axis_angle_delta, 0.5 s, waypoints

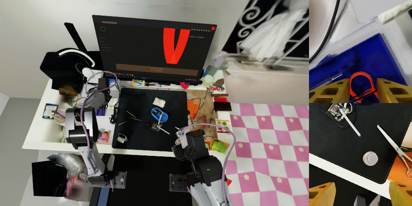R 169 -156 161, 43 20 -88, 42 -91 0, 57. L 430 327 13, 20 40 -89, 90 -43 1, 28. Camera 46 -19 901, 41 1 -91, 5 -100 2

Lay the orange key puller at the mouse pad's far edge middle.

left position: 0.9 0.5 3.0; rotation: 0.38 -0.92 0.10 4.6; gripper: 0.5
